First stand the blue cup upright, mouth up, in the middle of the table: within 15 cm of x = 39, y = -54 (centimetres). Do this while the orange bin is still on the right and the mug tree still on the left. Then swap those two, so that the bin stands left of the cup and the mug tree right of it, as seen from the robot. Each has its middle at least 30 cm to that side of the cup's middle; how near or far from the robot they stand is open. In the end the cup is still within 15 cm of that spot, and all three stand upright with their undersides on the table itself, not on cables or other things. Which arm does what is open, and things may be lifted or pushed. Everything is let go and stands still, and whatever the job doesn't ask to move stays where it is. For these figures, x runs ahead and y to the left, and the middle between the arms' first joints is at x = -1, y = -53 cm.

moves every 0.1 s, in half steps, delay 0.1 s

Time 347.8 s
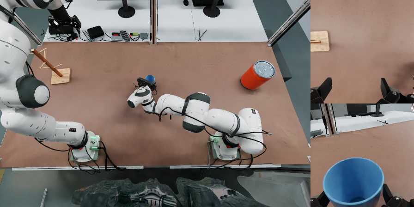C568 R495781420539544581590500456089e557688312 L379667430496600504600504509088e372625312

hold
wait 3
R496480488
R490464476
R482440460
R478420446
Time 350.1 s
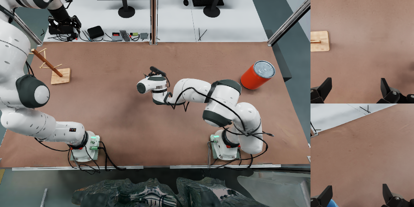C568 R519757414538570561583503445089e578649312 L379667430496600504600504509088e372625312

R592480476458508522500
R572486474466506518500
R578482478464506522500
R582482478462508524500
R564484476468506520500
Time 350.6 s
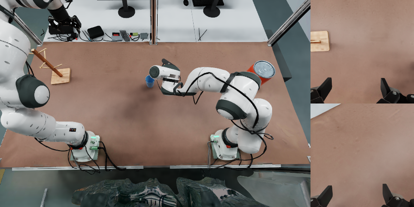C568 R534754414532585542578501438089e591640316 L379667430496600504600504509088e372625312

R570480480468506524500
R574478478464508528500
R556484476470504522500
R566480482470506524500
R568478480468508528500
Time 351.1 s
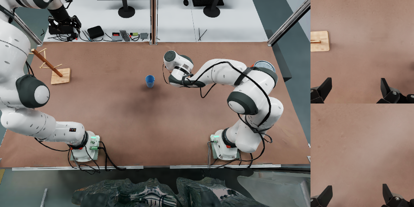C568 R547752416522594524573501432089e602634318 L379667430496600504600504509088e372625312

R576478480464510534500
R586474484462510538500
R592470486464512540500
R592468482464512540500
R588466480464512542500
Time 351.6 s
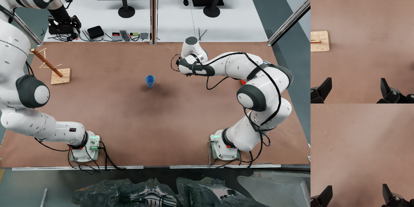C568 R563750418502600502565500424089e612631320 L379667430496600504600504509088e372625312

R584466478466512542500
R582468482468512542500 L474510504504488500500
R580468484470514544500 L446522510508478500500
R552474484478508534500 L448522508508478500500
R550470488480508534500 L438526504508474502500
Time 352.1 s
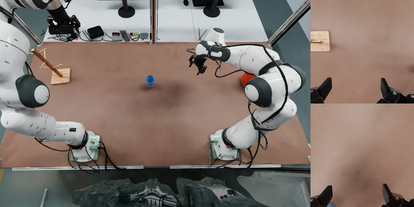C568 R582746418477596484555499416089e621629322 L375669432496600506599503515088e372625312

R548468490480510536500 L438524500510470502500
R532468490484506532500 L450518496510474502500
R548468498484508534500 L448516492512472504500
R554468504484510536500 L444516488512470506500
R544472504486508532500 L450512486512472506500
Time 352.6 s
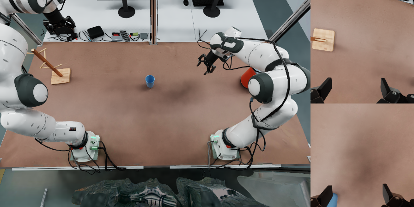C568 R593743416459588477547498412089e626630324 L366673435495599510595502531088e370625311

R556474510488510532500 L448512486512472508500
R560476512488512534500 L448514486512470508500
R554478512488510534500 L452512486510472508500
R562478514490512532500 L452512486510472508500
R568478516492512532500 L452512488510472508500
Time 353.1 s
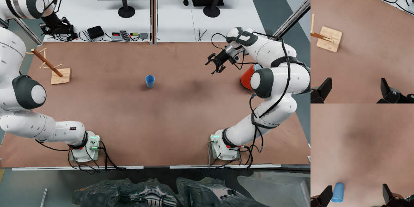C568 R607740416442577475537498407089e631631328 L358677436491599513589502546088e370624308

R570478516494514532500 L452510488510472508500
R576476516498514524500 L452510488510472508500
R580478516500514518500 L452510488510472508500
R578476516502516512500 L454510488510472510500
R550476514504510510500 L464506486508480508500
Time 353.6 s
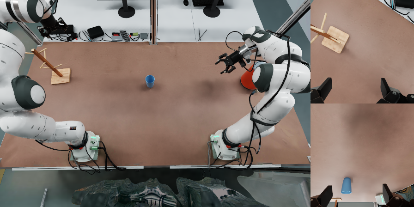C568 R625738417431570481524497403089e636633331 L350680437485598516580502561088e369624307

R552476512504510508500 L466504486508480508500
R556476510504510508500 L464504486510478508500
R570474510504514508500 L458506486510474510500
R556476510504510508500 L464504484508480508500
R562476508504512508500 L464504484508480510500
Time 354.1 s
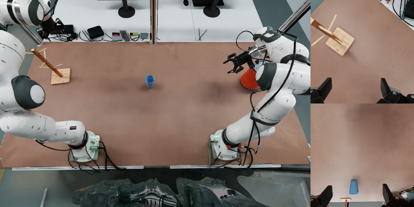C568 R639737418430570488514497401089e639633331 L345682438481597517571502570088e369624307

R564478510504512508500 L462504486508478510500
R572480510504514508500 L458506488510474510500
R556482510504510508500 L466504488508480508500
R560482510504512508500 L464504488508480508500
R564484510504512506500 L462504490508478510500
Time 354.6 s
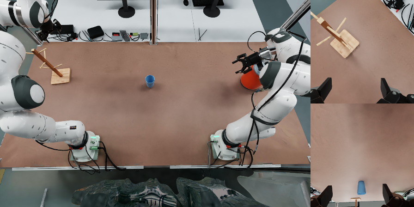C568 R653735417428570496503497400089e643633331 L339684438476595517562502578088e369624307

R576484510506514506500 L458506492508474512500
R560484510506510506500 L466506492506480510500
R564484510506510508500 L466508496506480510500
R566484510506510508500 L462508498506478510500
R578486510504512506500 L456510502508476510500
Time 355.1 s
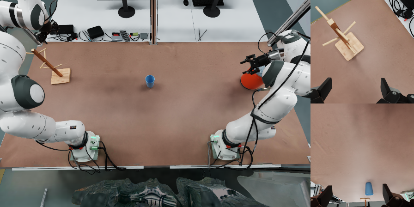C568 R667735417428570504492498400089e647634332 L334685438469594516551502586088e368624307

R562486510504508506500 L464510504506480510500
R566488510506508506500 L462512506506480510500
R568488510506508506500 L460514508506478510500
R578488508506510504500 L456516508506476510500
R562488508506508504500 L462512508504480510500
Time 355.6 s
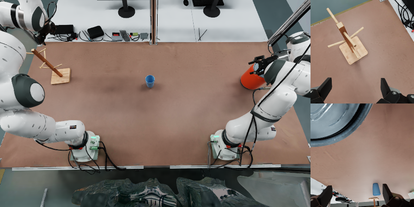C568 R682734416429570511482497402089e651636334 L329687438464592514539501592088e368624309

R566488508506508506500 L460512510504480510500
R570488508506508506500 L458510512504478512500
R580488508506510506500 L452510512506474512500
R566490510506506504500 L460506514504480510500
R568490508506506504500 L458506514504480510500
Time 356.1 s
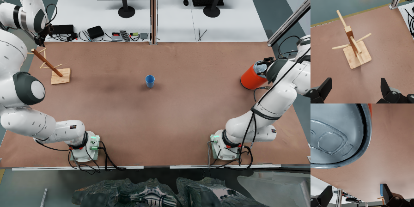C568 R697734414430569518472497404089e656639336 L323690438459590510527501596088e367625311

R572490510506506504500 L454506516504478510500
R582488510506508504500 L450506516504474512500
R566488510506506504500 L458504514502480510500
R570490508506506504500 L456506514500478512500
R574490508506506504500 L452506512500476512500
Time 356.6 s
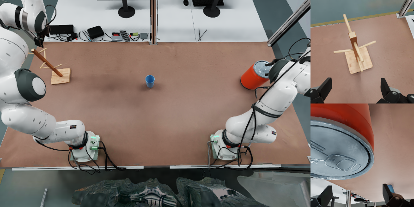C568 R711734413432569524465498406089e663643339 L317693439454589507516500599088e366626315

R582490508506508504500 L446506510500474512500
R566488510504506504500 L454504510500480510500
R570490510504506504500 L452506510500478512500
R572490512504506504500 L448506510500476512500
R578488512502506504500 L446506510500474512500
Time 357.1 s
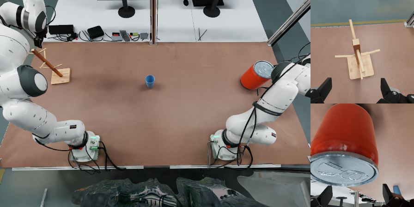C568 R726735411434569530458500409089e670649340 L310695440450586501503500600088e365628321

R564488512502506504500 L452504512500478512500
R558488512502504504500 L454504512498480510500
R548490516504502504500 L458504512498484510500
R540488518504502506500 L460502510498484510500
R534488518504500506500 L462500508500486510500
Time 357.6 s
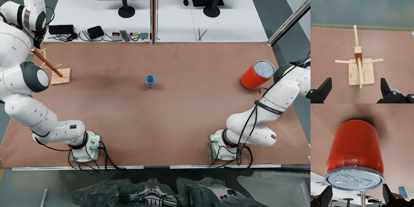C568 R738735410436570533453500412089e678654341 L304698441447585496493501600088e364631326

R528488516504500506500 L466498506500488508500
R522488516 L470496506500490508500
R518486516 L472494504498490508500
R514486516504500504500 L474494504498490508500
R514486516 L476496504498490508500
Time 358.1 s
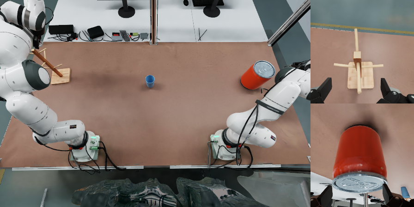C568 R744735410437569534452499412089e682658340 L300699442446584493488500599088e363632329

R512486516 L476496506498492508500
R508486516504498504500 L478496504500492508500
R502486516504498506500 L482494504500494506500
R496486518504498506500 L484492502500496506500
R494486518504498506500 L486490502500496506500
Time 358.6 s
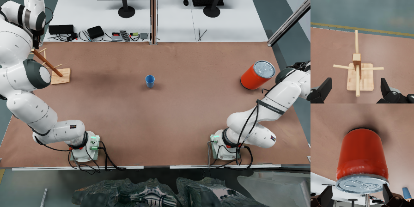C568 R747735410437570535451499413089e684660340 L299700442446583492486500599088e362633331

R492486518504496506500 L486490502498496506500
R492486516504496504500 L486492502498496506500
R496488514 L490494502
R498494508 L494498504
R500498504
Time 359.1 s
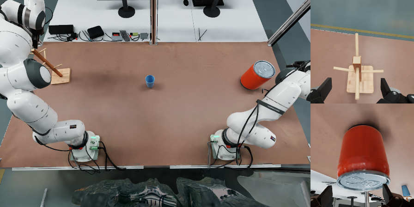C568 R746733412436568535452500412089e685661340 L297699442444582491484500599088e362634331

hold
hold
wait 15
R498528498 L492508494
R498558498 L484518492
R498588496 L474530490500502500500
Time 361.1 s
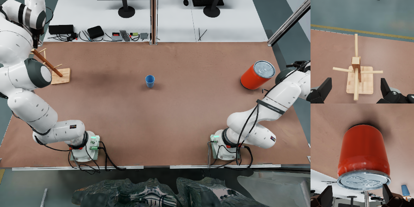C568 R746734412435568535452499412089e685663341 L297699442443582490484501599088e362634332

R498586494 L476530492
R498596492 L474534494
R500598492 L472534496
R500602494 L470534498504506500500
R500584494 L474530498504506498500
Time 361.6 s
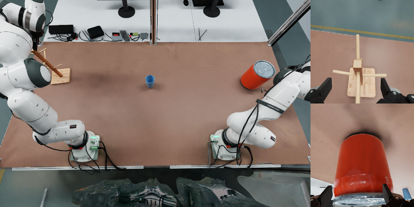C568 R745750411435568534452498413089e686666343 L293704441443582489484502599088e361634332

R500586494 L476530498504504498492
R502590494 L476528496502504498492
R502598494 L476528496502504500493
R504582494 L478524498
R502588492 L478526498502506500495
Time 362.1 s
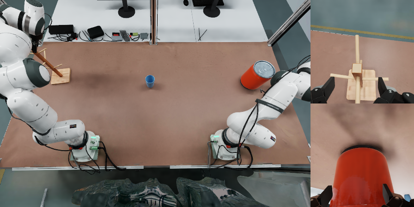C568 R744765411435568534452497413089e688672345 L290708440443582490484502599080e360634332

R504590492 L476528500504504498495
R504590492 L474530500504504498495
R494588496 L472532498502504498495
R484584502 L472534498502504498495
R478564508 L472534500502504500493
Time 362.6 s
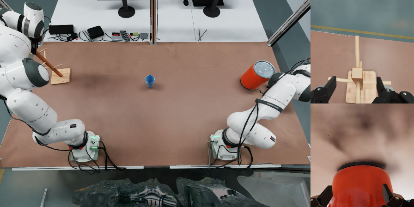C568 R743780411435568534451498413089e689678347 L287711438443582490485501599071e360634332

R472546510 L472534502
R470526512 L474530502
R466516512 L476528504
R466510512504492496500 L480524504
R464506512504486496500 L482522506
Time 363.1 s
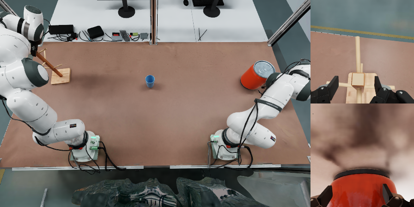C568 R738785415434567534452497412089e688680349 L284715437443582490485501599068e359634332

R460502514504480496500 L484518506502502498460
R456502516502474496500 L486516508502502498460
R436502524502462498500 L488514508502502498460
R420502530500452498500 L488512510504504498460
R436506520500458498500 L490512510504504498466
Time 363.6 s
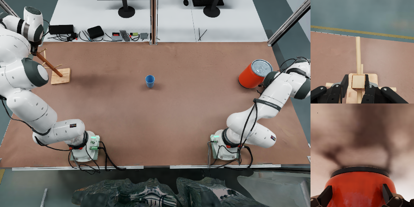C568 R729784420430566527464500407090e685680352 L284715437443582490485501599027e359634332

R432512514498458496500 L490512508502502498472
R428518506498456496500 L490514504502502498477
R430520500498458498500 L492514504502502498477
R418518498498456498500 L492514504500502498477
R412518494498456498500 L496514502
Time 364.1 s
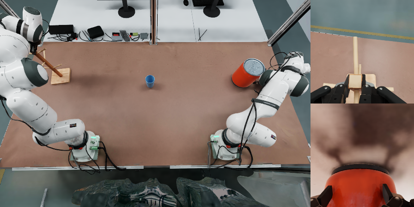C568 R716783425427567512484500401089e681681356 L282715438443582492486500599023e358634332

R406518492498456498500 L500514500
R426516488498466498500 L502514500
R424514482498468498500 L502514500
R418510474500470498500 L502514500
R408508466500468500500 L502514500
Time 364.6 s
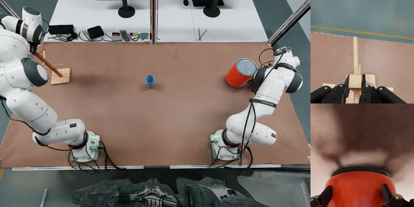C568 R702785428426568498503500400089e674681360 L282715438443582492486500599023e358634332

R420504466500472500500 L502514500
R414502460498474500500 L502506500
R410502456500476498500 L502498500
R402502452500476498500 L502490500
R420500454500480498500 L502488500
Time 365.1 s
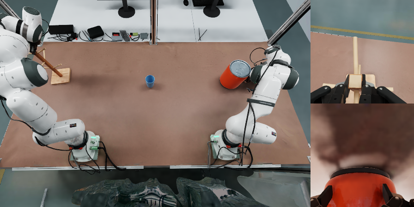C568 R687786426427567488516499401089e666676362 L282715438443582492486500599023e358634332

R416500450500484498500 L502472500
R414500446502488498500 L502456500
R406502438502490498500 L504442500
R420500442502490498500 L506440500
R414498442502490500500 L516428498498502498490
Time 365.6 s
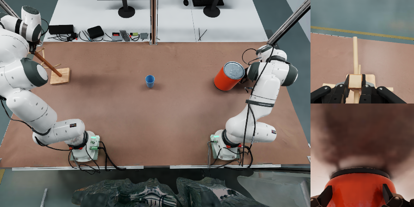C568 R673786422428567484521499402089e658668362 L281713438443582492486500599023e358634332

R410500442502490500500 L526420496498504498490
R404500440502490500500 L536410494498506498490
R420500444502492498500 L538416490498506496490
R416500444502492498500 L552418486498508496490
R412498444504492498500 L562422484498512496490
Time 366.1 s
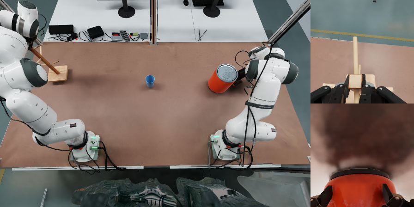C568 R659786417428567481523498403089e650661359 L282704440442581494489500599023e359633330

R404498442504492500500 L572424482498514496490
R420496448504492500500 L564434480498512496490
R416496448504494500500 L572444474498514496490
R414496450504494500500 L576452470498514496490
R406496448504496500500 L584456468498518496490
